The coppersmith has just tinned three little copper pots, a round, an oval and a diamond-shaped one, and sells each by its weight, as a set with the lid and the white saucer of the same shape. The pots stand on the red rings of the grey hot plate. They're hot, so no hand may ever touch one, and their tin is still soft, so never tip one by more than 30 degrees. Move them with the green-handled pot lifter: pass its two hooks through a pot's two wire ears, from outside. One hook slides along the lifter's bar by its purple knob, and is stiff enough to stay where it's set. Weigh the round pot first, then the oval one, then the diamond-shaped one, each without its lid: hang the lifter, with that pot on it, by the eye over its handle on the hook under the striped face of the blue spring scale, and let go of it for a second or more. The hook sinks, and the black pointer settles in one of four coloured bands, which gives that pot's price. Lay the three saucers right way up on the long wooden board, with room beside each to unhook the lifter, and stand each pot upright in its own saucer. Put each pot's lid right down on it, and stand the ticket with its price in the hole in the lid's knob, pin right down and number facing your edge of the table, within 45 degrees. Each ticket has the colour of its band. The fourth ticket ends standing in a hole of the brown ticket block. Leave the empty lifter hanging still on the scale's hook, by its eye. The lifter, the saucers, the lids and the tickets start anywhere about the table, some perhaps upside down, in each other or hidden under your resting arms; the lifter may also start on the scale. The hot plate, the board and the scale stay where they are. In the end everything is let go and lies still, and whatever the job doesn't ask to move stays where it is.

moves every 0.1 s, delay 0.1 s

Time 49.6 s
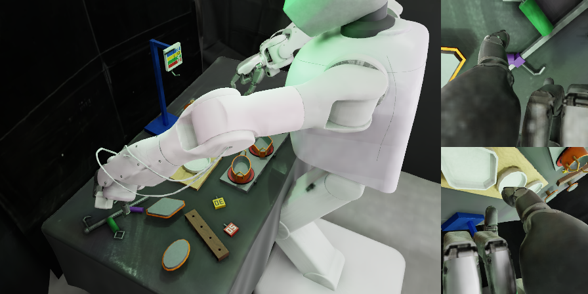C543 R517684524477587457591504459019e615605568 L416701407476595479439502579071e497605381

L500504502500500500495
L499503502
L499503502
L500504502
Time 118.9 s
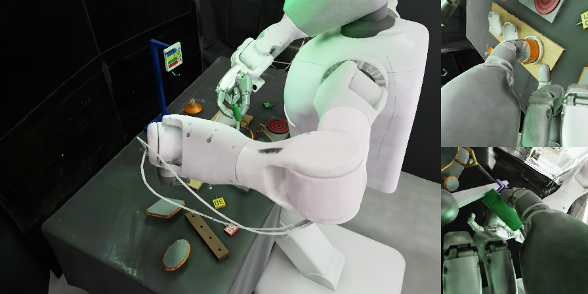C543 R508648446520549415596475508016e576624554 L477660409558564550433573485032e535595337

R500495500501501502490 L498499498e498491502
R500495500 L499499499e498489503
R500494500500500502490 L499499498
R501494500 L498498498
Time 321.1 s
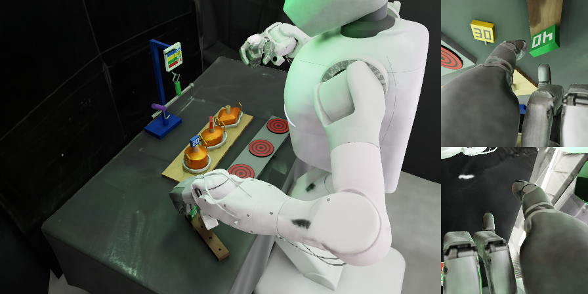C543 R527637501495516401600496494044e632656542 L476699405498599512408494538029e555628334

L524479515
L514489509
L503498502
hold
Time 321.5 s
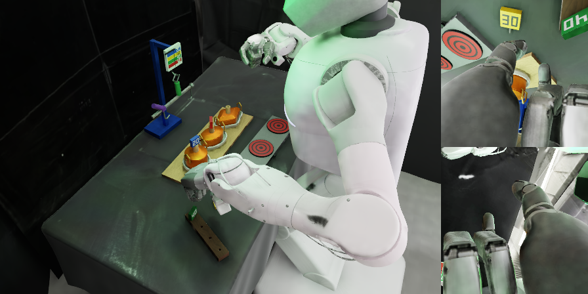C543 R527637501495516401600496494044e632656542 L483692409499599513408494538029e561628334

hold
L501502499501498500500e504503501
L503508498503491500500e515511504
L507516498505483499500e526521509
L511520500507478499500e535529515
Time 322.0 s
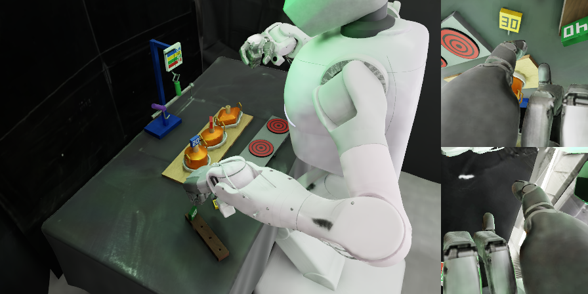C543 R527637501495516401600496494044e632656542 L485695408498599515404494528029e565632335

L514522506509476498500e539532521
L516521512510475496500e537532526
L516516516510478496500e532528527
L513510516508483497500e525521524
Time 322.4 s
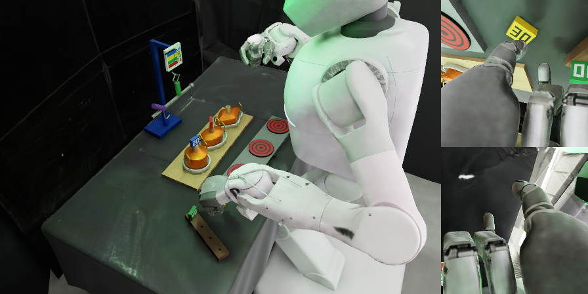C543 R527637501495516401600496494045e632656542 L491704411495596526400497492029e580644343

L508506511505490498500e515513516
L502502504502496499500e505505507
hold
hold
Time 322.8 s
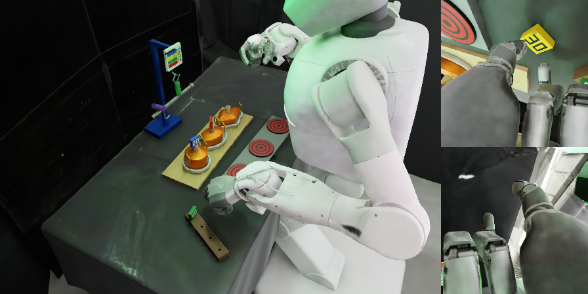C543 R527637501495516401600496494045e632656542 L494707414494595531402500479029e586649349

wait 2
R494518525505507494500e505496503
R488555582516522481500e519486507
R498576626524532473500e527478511
R511556604519525478500e521481508
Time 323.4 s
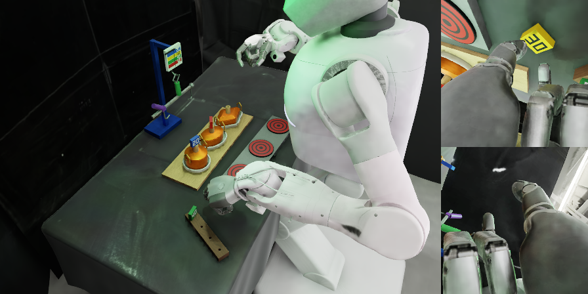C543 R524653525478534409593480470045e636653544 L494707414494595531402500479029e586649349

R509522543507510491500e509491503
R502504507
hold
hold
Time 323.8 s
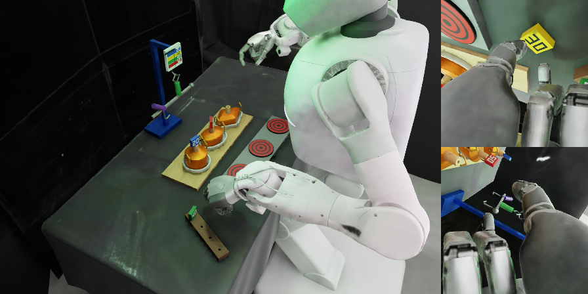C543 R527662544470547417584472454045e641649545 L494707414494595531402500479029e586649349

hold
L500501501500500501518
L501503501500500501518
L501504500500500500508
L500504501
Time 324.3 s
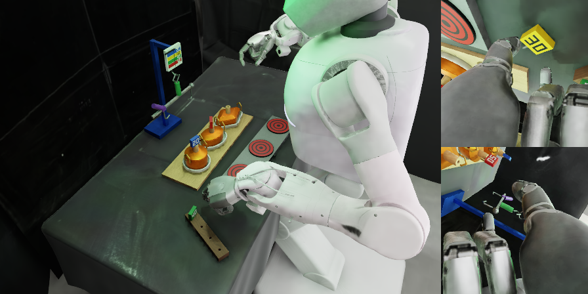C543 R527662544470547417584472454045e641649545 L494707414493595531402500479046e586649350

L500504501e505505507
L500503501e506505507
L501503501
L500504501
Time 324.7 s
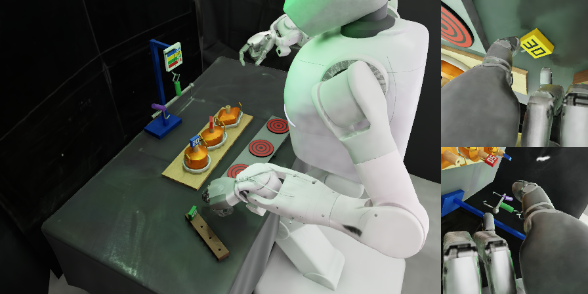C543 R527662544470547417584472454045e641649545 L494709415493595531402500479046e587651351

L500504501
L500504501
L500503501
L500503501
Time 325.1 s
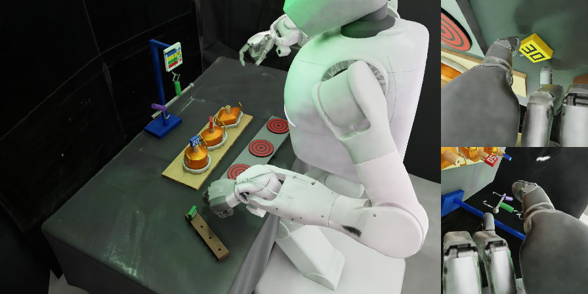C543 R527662544470547417584472454045e641649545 L495711415494595531402500479046e587651352

L500504501
L500504501
L500503501
L500502501
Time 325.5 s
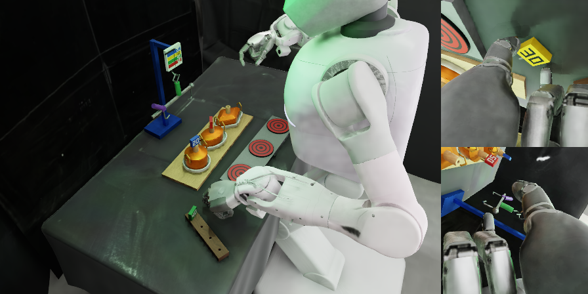C543 R527662544470547417584472454045e641649545 L495712415494595531402500479046e587652352

L500502501
L500502501
L500503501
L500503501
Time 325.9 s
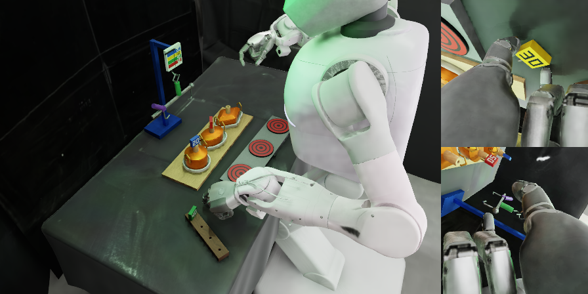C543 R527662544470547417584472454045e641649545 L495713415494595531402500479046e587652352

L500502501
hold
hold
hold
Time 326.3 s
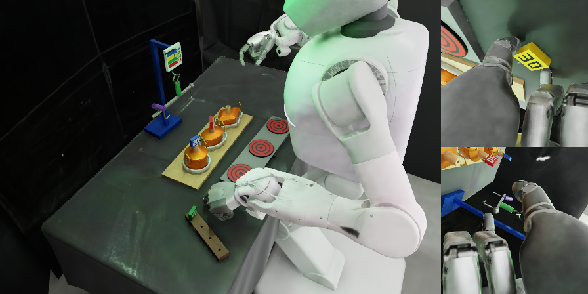C543 R527662544470547417584472454045e641649545 L495714415493595531402500479046e587652352

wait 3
L500500501
L500499501500500500460
L499500500500500500460
L500500499500500500473
L500500500500500500473
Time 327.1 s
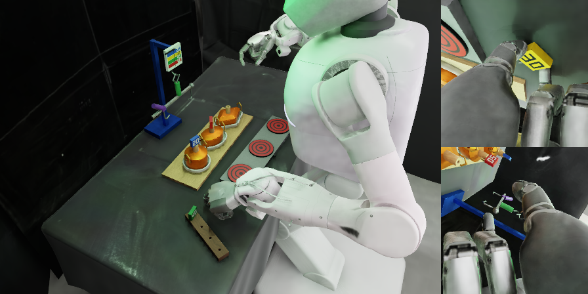C543 R527662544470547417584472454045e641649545 L494714415493595531402500479031e587652352

L500500500500500500473
L499491500
L499483500
L498476501
